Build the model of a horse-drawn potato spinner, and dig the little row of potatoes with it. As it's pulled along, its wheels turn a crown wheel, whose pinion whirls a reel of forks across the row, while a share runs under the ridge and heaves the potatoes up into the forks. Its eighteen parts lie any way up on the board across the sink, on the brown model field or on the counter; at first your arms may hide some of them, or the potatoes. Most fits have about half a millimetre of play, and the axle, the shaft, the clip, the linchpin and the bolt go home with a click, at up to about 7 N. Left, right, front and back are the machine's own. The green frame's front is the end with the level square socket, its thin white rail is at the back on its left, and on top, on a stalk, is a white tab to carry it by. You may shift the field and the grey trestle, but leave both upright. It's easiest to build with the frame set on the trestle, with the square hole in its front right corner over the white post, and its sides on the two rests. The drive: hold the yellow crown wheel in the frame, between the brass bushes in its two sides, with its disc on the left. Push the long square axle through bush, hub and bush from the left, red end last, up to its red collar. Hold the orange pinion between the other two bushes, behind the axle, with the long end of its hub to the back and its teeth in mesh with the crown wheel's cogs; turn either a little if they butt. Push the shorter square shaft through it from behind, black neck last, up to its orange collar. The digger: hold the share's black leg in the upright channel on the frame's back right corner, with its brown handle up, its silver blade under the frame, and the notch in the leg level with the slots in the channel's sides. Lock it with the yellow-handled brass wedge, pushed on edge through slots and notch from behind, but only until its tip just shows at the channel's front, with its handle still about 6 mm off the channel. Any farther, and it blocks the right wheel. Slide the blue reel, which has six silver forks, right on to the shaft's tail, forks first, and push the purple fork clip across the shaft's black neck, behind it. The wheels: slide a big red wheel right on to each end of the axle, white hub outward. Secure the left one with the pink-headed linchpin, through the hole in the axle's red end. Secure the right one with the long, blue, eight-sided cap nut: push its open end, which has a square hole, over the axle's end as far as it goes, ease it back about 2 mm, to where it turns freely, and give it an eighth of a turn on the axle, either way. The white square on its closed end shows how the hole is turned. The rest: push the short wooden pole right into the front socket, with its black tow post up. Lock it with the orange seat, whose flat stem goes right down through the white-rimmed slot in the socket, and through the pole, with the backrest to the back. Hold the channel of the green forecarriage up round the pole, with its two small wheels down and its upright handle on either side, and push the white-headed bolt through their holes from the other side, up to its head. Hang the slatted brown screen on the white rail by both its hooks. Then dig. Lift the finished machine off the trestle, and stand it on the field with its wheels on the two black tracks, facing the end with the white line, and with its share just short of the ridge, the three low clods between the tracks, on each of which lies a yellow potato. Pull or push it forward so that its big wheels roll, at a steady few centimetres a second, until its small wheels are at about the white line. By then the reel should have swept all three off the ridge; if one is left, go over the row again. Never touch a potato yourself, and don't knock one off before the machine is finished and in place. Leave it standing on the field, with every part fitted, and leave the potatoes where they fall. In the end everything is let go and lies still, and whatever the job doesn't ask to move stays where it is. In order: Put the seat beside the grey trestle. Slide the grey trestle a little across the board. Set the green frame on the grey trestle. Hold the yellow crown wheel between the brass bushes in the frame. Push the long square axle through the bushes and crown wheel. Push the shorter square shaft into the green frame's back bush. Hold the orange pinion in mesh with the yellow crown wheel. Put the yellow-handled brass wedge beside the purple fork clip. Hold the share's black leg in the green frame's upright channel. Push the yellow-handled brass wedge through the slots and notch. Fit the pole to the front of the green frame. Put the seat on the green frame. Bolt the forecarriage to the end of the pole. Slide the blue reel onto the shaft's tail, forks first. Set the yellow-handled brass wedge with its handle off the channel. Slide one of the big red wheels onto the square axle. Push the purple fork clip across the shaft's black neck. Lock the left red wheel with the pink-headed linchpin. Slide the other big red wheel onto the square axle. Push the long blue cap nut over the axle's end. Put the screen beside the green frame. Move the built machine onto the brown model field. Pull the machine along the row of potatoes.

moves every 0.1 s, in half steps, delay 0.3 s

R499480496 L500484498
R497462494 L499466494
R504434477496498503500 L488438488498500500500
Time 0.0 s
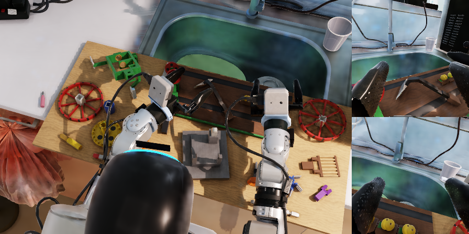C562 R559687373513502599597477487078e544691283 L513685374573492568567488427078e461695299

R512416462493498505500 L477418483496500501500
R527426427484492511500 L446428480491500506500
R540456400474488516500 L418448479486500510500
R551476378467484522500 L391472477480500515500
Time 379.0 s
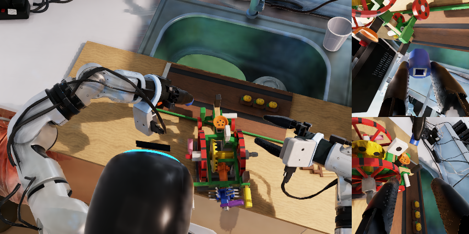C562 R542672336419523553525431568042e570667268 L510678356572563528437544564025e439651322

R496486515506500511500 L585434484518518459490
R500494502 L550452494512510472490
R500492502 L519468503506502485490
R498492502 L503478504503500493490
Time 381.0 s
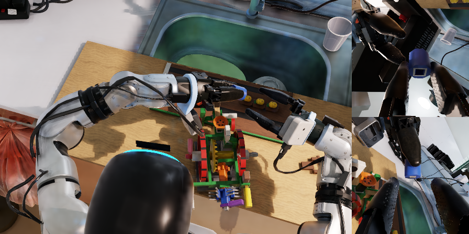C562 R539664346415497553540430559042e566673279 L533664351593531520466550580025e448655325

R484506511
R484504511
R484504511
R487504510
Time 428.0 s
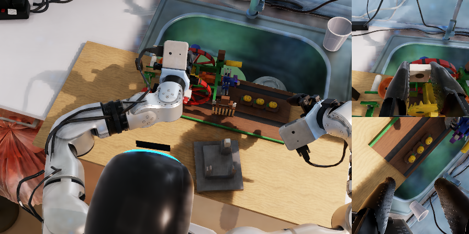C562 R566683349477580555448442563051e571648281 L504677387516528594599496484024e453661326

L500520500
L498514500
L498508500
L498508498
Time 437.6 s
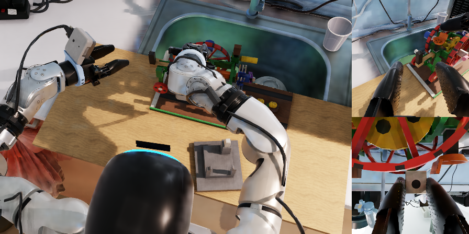C562 R515670384519553583402503520024e539645314 L471667377576528559563494422042e420650306

R533474489507500505490
R543474489507500505490
R541474491507504503490e529504481
R543476491507504503490e529506479
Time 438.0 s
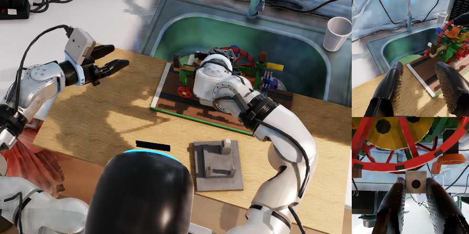C562 R528670381522553582403504523024e549644310 L471667377576528559563494422042e420650306

R543474491509500505490
R540466496511502502490
R538468496509504503490
R532472497509502505490
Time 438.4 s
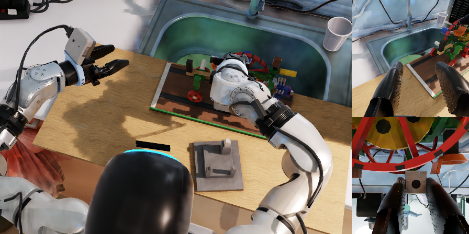C562 R537671378523554581403503525024e555646306 L471667377576528559563494422042e420650306

R538474494509502503490
R524476498507502503490
R514474502509500503490
R512476502509500505490
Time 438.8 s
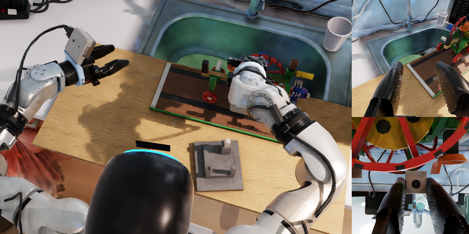C562 R546670376526554580404503528024e559645302 L471667377576528559563494422042e420650306

R518476501509502503490
R517474503509502503490
R511474504509500503490
R509480505509502503490
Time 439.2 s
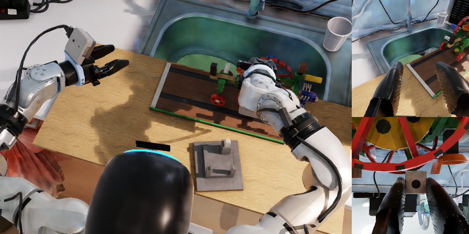C562 R550671375526554580404503529024e562645299 L471667377576528559563494422042e420650306

R509484505511502502490
R507484505511502502490
R503476506511502502490
R499472508511502502490
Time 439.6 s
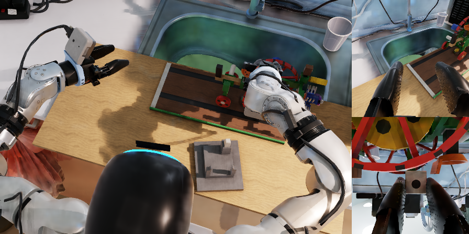C562 R553672374527555580405503529024e563645298 L471667377576528559563494422042e420650306

R499472508511502502490
R499472508511502502490
R499472508509500503490
R499474506509500503490
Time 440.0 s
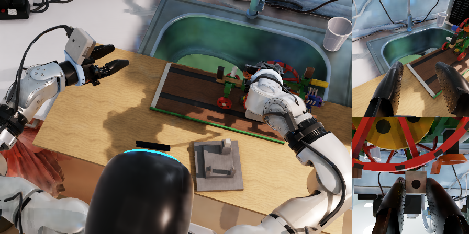C562 R553673374527554580405503530024e563646297 L471667377576528559563494422042e420650306

R499476506509500503490
R499480504506500501490
R499486504
R498492502
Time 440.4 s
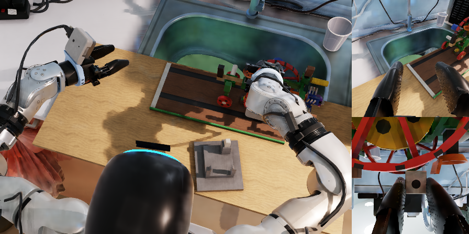C562 R553673374527553580405503530024e563646297 L471667377576528559563494422042e420650306

hold
hold
hold
hold
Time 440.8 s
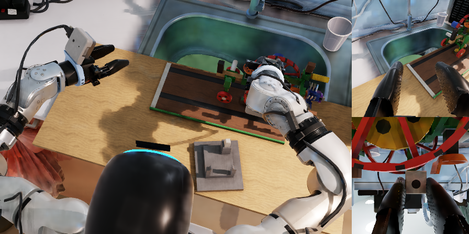C562 R553670375526551582405501530024e563645297 L471667377576528559563494422042e420650306

R500504500
R498506502
R497510505
R497516505
R496522503
R498528500
R500532500
R498530500
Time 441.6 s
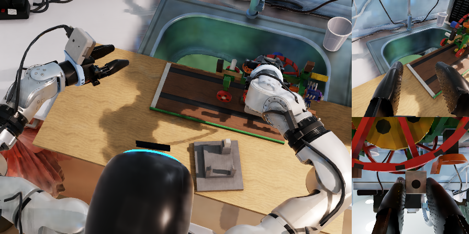C562 R553670375526551582405501530024e563646298 L471667377576528559563494422042e420650306

R498528498
R498526498
R500522498
R497520496
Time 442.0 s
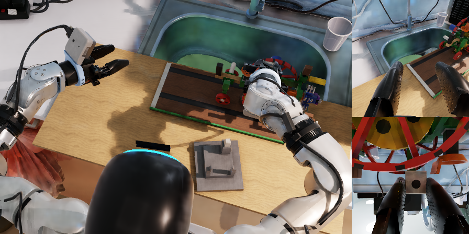C562 R553674376527551582405501530024e563647298 L471667377576528559563494422042e420650306

R497522496496498499490
R497524496
R497526496494498499490
R499522496
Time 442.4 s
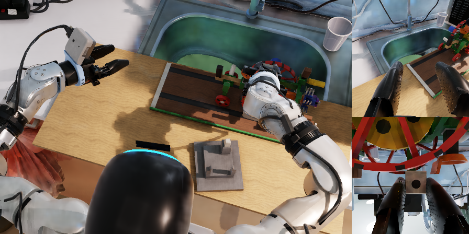C562 R553676376527551582405501530024e563649298 L471667377576528559563494422042e420650306

R499516496
R499514496
R499514496
R499514496
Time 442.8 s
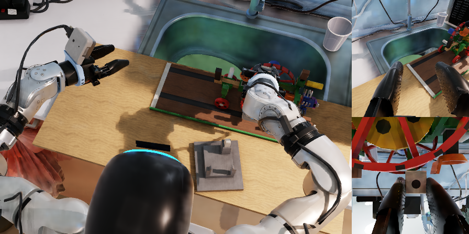C562 R553678375526552582404501530024e563649298 L471667377576528559563494422042e420650306

R499512496
R499510496
R500508498
R500506498
R500506498
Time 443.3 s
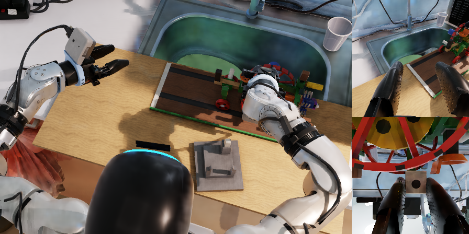C562 R553679375526552581405502530024e563649298 L471667377576528559563494422042e420650306

R500506498
R500504498
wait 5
R498504500
R496504501
R490506504
R487508504
R483510507
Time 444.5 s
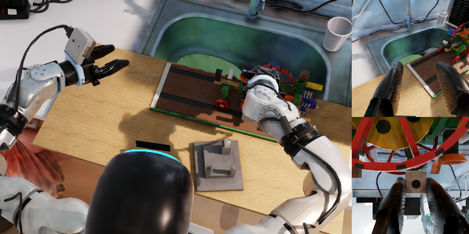C562 R552679375526552581404502529024e563650298 L471667377576528559563494422042e420650306

R483510505
R485512505496500501490
R485510505
R485510505
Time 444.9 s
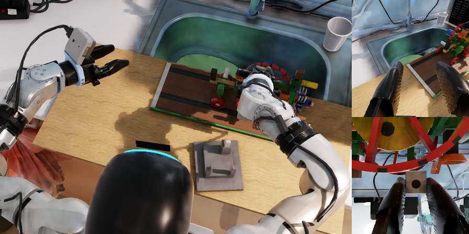C562 R550679376525551582404501529024e561650300 L471667377576528559563494422042e420650306

R482512503
R484512503
R484510503
R482512503
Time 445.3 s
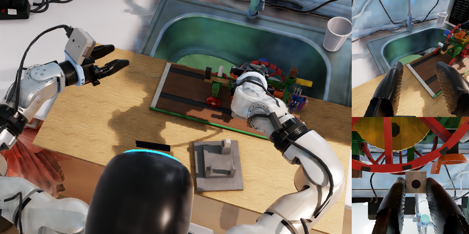C562 R547679378525551582404501529024e560651301 L471667377576528559563494422042e420650306

R482512503
R484510503
R484512503
R484512503
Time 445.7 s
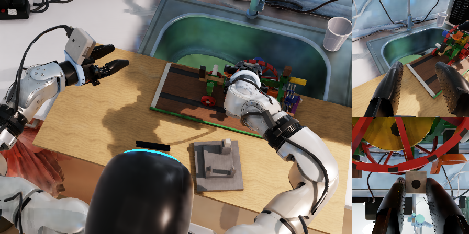C562 R543679379525551582404501528024e558651303 L471667377576528559563494422042e420650306

R482510503
R484512503
R484512503
R484512503
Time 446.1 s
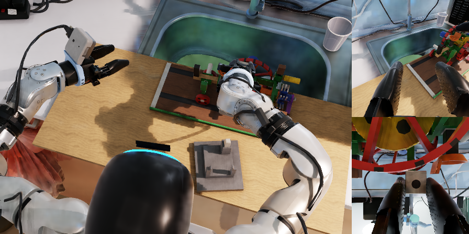C562 R540679380525551582404500529024e556651305 L471667377576528559563494422042e420650306

R484512503
R484512503
R484512503
R484512503
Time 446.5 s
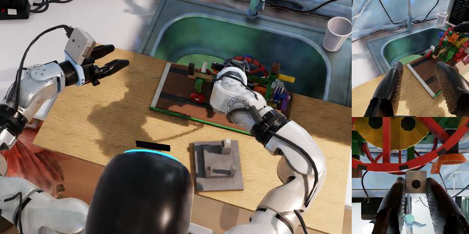C562 R537679381525551582404500529024e553652307 L471667377576528559563494422042e420650306

R484512503
R484512503
R482512503
R484512503
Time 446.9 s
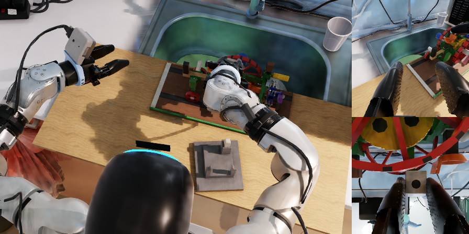C562 R533679382525551582404500529024e551652308 L471667377576528559563494422042e420650306

R484512503
R484512503
R482512503
R484512503
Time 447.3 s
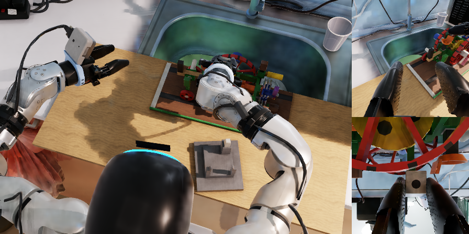C562 R531679383525551582404500529024e549652310 L471667377576528559563494422042e420650306

R484512503
R484512503
R484512503
R485512505
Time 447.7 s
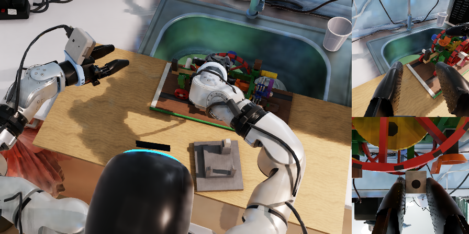C562 R527679384525551582404500529024e545652311 L471667377576528559563494422042e420650306

R485512505
R486512502
R486512502
R486512502
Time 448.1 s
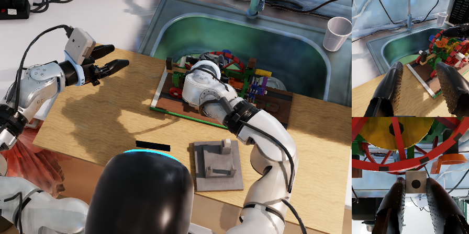C562 R524679385525552582404500529024e543652312 L471667377576528559563494422042e420650306

R485512505
R484512503
R484512503
R484512503
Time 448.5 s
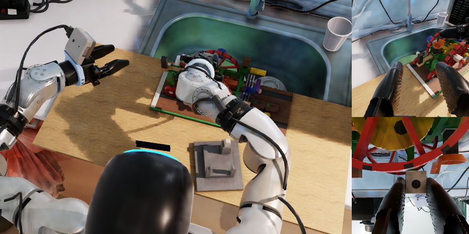C562 R520679386525552582404500529024e539652314 L471667377576528559563494422042e420650306

R485512505
R490512502
R490512502
R490512502
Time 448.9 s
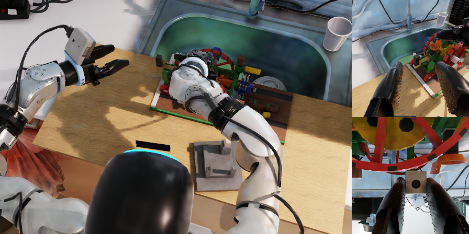C562 R517679387525551582404500530024e536652314 L471667377576528559563494422042e420650306

R490512502
R490512502
R488512502
R490514502
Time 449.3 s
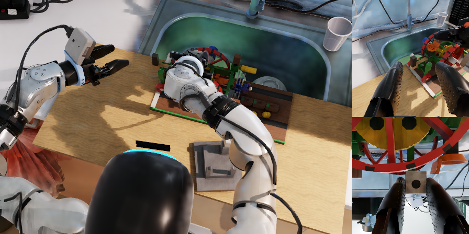C562 R515679387525551582405500530024e533652315 L471667377576528559563494422042e420650306

R498512498
R502512498
R502512498
R502512498
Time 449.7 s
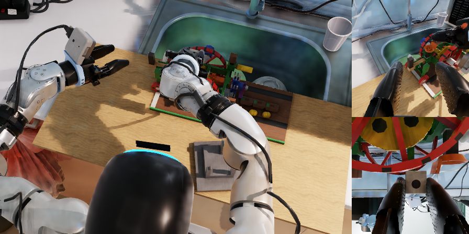C562 R513679388525551582405500530024e531652315 L471667377576528559563494422042e420650306

R502512498
R502512498
R502512498
R502512498
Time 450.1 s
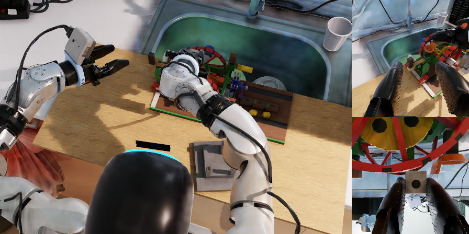C562 R513679388525551582405500530024e531652315 L471667377576528559563494422042e420650306

R502512498
R502512498
R502512498
R502512498
R502506500498500498490
R503500504500502500490
R503502504500502500521
R502502502500500500521
R500502500500500500516
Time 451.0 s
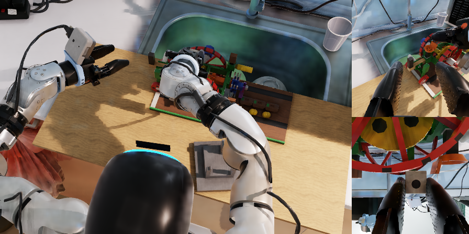C562 R513679388526552582405500530024e530652315 L471667377576528559563494422042e420650306

hold
hold
hold
hold
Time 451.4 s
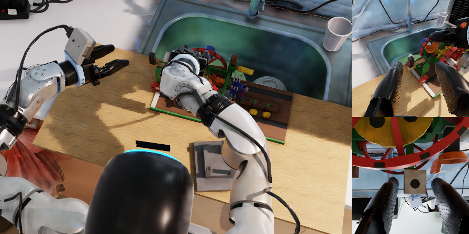C562 R513679389526551582405500530043e530652315 L471667377576528559563494422042e420650306

hold
hold
R496494490
R493488483
R492474465
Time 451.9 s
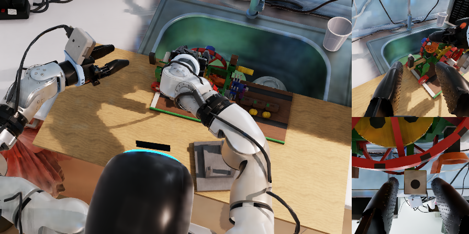C562 R513679389526551582405500531043e530652315 L471667377576528559563494422042e420650306

R494462450
R510452438500496502500
R519450432500490502500
R539456439500488502500
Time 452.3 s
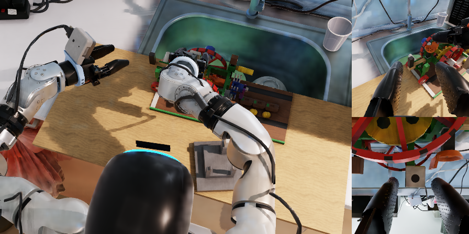C562 R513676385527551582405501531043e534651315 L471667377576528559563494422042e420650306

R544466448498486502500
R544472460500488502500
R548480470500486502500
R555488477501484504500
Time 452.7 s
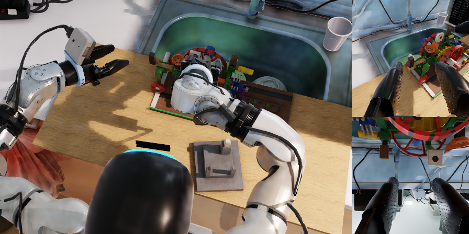C562 R520669374524552582404501528043e547648311 L471667377576528559563494422042e420650306

R566490481501486504500
R564490483502486502500
R563490486502486502500
R559492486502488502500
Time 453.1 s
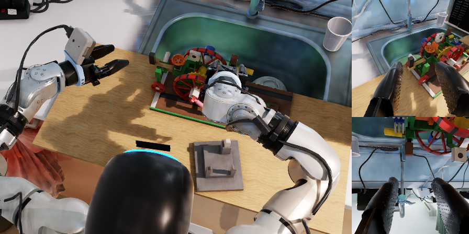C562 R532667369520552583403501522043e558646302 L471667377576528559563494422042e420650306

R543492491502490502500
R533490493502490502500
R532490495502494502500
R534492496502496500500
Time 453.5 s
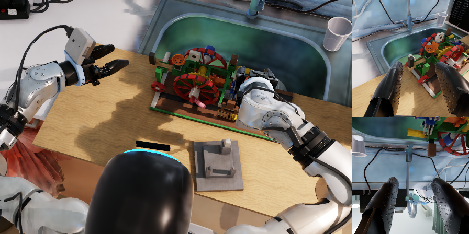C562 R544667366514553584401500516043e566644293 L471667377576528559563494422042e420650306

R528492497
R526492498
R522492496502498500500
R522492496
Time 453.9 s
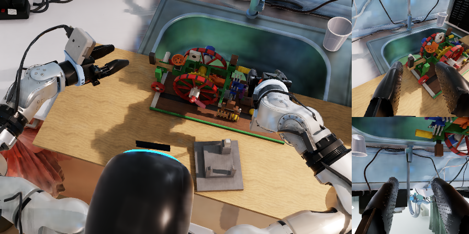C562 R548667365510553584401499512043e568643288 L471667377576528559563494422042e420650306

R522492498
R522492498
R518492499502500500500
R512492500
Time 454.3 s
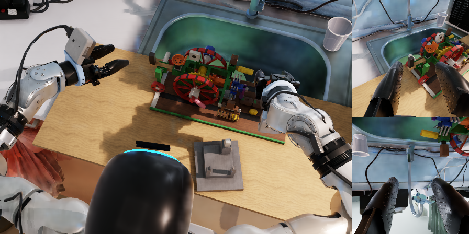C562 R552667364508553584401499510043e569642286 L471667377576528559563494422042e420650306

R508494501
R506492501
R506492501
R506492501
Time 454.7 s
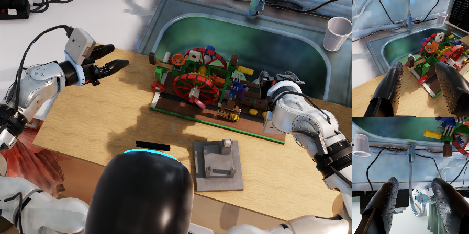C562 R554667364507554584400499509043e570642285 L471667377576528559563494422042e420650306

R504494499
R504498499
hold
hold
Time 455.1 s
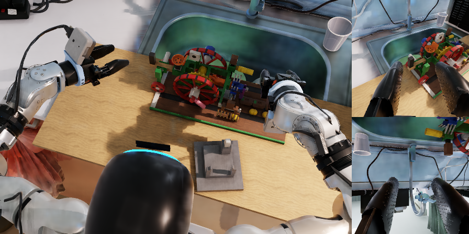C562 R554666364508553584400499509043e570642285 L471667377576528559563494422042e420650306

hold
hold
hold
hold
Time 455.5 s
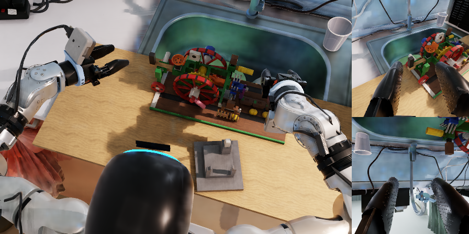C562 R555666364508553585400499510043e570642284 L471667377576528559563494422042e420650306

hold
hold
hold
hold
